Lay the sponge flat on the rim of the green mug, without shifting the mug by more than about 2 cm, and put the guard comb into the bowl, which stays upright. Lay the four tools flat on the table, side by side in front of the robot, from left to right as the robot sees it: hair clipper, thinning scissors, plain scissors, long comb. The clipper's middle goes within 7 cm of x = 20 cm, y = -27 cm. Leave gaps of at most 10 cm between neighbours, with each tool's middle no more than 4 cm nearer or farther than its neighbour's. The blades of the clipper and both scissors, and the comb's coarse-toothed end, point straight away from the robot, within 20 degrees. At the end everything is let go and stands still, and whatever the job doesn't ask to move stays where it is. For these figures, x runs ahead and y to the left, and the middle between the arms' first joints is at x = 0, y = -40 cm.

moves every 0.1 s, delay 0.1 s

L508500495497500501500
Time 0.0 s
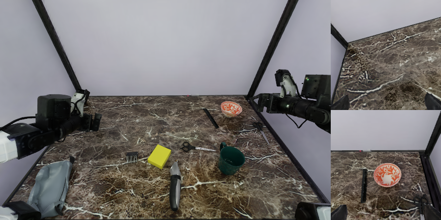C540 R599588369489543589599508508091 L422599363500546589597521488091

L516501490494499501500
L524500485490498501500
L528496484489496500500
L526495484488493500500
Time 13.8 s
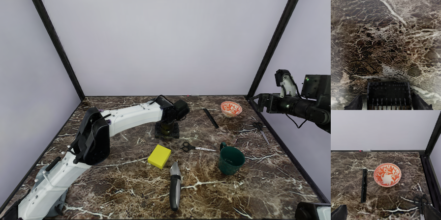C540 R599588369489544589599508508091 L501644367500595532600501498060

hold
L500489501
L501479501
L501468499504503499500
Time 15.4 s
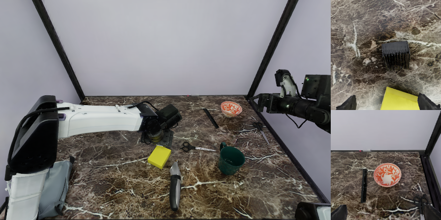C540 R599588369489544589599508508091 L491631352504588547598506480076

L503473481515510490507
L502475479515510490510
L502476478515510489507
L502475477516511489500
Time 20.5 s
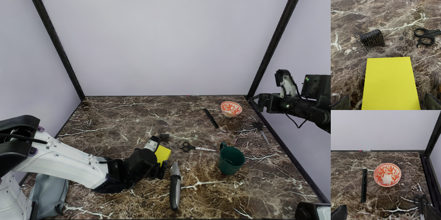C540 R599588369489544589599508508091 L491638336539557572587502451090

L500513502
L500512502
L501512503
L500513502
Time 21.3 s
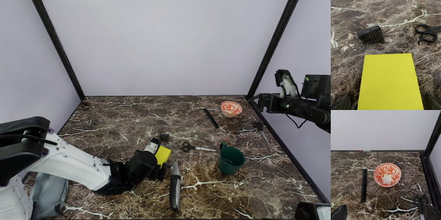C540 R599588369489544589599508508091 L491641336540556573587501451090

L500508502
L500507501
L500504501
L502501500
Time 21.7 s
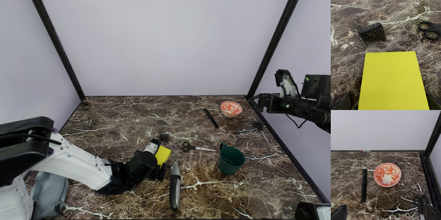C540 R599588369489544589599508508091 L490643337539557572588502452090

hold
hold
hold
hold
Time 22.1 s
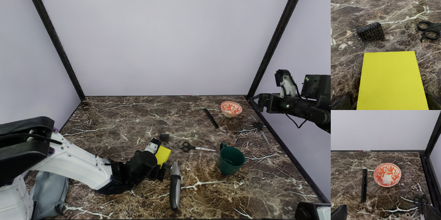C540 R599588369489544589599508508091 L491643337540558572587501451090

L500500500500500500495
L500500500500499500495
L500499500500499500493
L500500500500499500493
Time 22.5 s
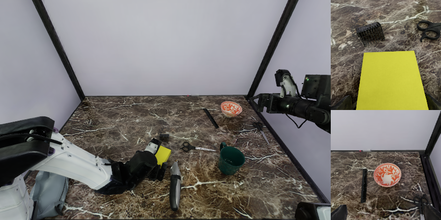C540 R599588369489544589599508508091 L491643337540558572587501451085

L500499500500500500493
L500499500500500500493
L500499500500500500493
L500499500500500500493
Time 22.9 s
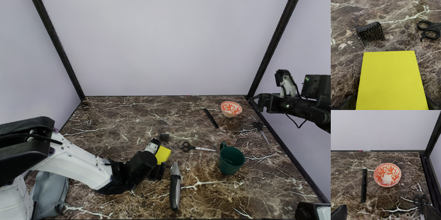C540 R599588369489544589599508508091 L491643337540558572587501451076

L500499500500500500493
L500499500500500500493
L500499500500500500493
L500499500500500500493
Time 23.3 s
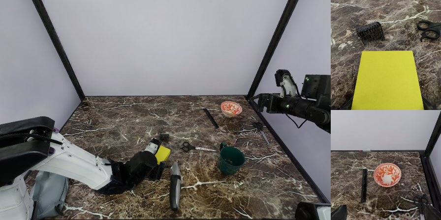C540 R599588369489544589599508508091 L491643337540558572587501451066

L500499500500500500493
L500499500500500500493
L500499500500500500493
L500499500500500500493
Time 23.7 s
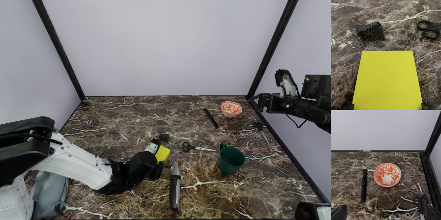C540 R599588369489544589599508508091 L491643337540558572587501451059

L500500500500500500495
L500499500500500500495
L500490500500500500506
L500481500
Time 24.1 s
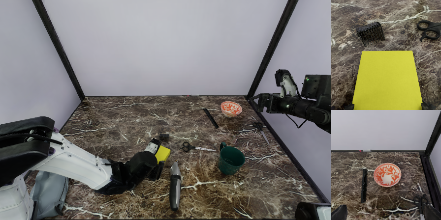C540 R599588369489544589599508508091 L491643337539558571587501451059

L500465500
L502450501
L505436501501502498500
L505431501501505498500
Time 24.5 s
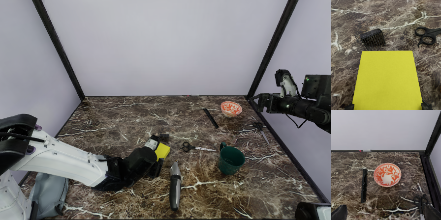C540 R599588369489544589599508508091 L491635337539558571587501451059

L517437497500511501500
L529444494499516503500
L540461491499518504500
L543477489498519504500
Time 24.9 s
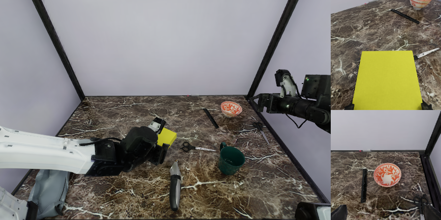C540 R599588369489544589599508508091 L498613338547554569583498444059

L543491487498518505500
L532505488498514506500
L535508487498514506500
L539505487499514504500
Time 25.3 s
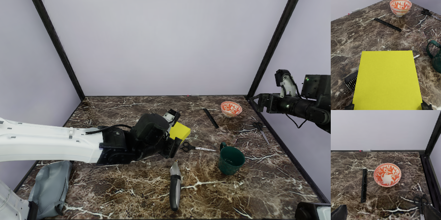C540 R599588369489544589599508508091 L508608337555555563576499434059

L549500488499516502500
L554500487499517501500
L553502486499517501500
L548503486499516501500
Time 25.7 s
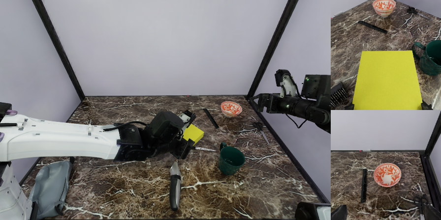C540 R599588369489544589599508508091 L521607335561557556567500426059

L548504486500516501500
L549504485500517501500
L542503487500515501500
L542504486499515501500
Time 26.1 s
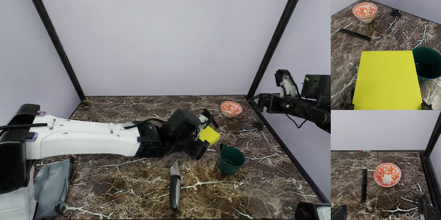C540 R599588369489544589599508508091 L535607334567557548558500418059

L543504485499515501500
L547503485499516501500
L547505484499516501500
L542511483499516502500
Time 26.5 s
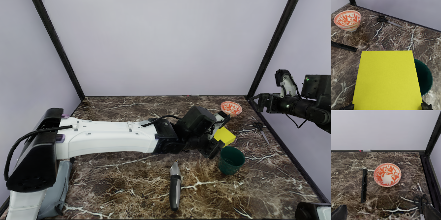C540 R599588369489544589599508508091 L548607333572556540549500413059

L538514484499515502500
L526514485499512502500
L518518486499511502500
L513520487499510502500
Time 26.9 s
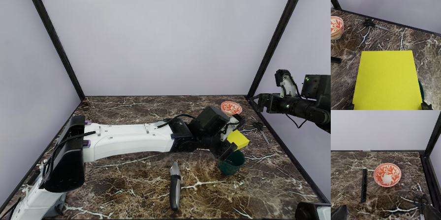C540 R599588369489544589599508508091 L557609331575557533540500408059

L512515489500509500500
L510515490500507500500
L508514492500505499500
L508511493500504498500
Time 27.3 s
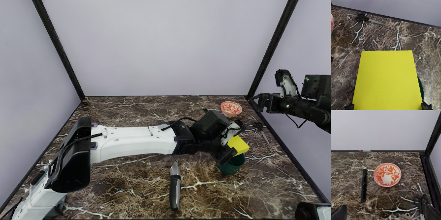C540 R599588369489544589599508508091 L558614330575559529535501406059

L507513493500504498500
L507517493500504498500
L506518493500504499500
L507517493500504499500
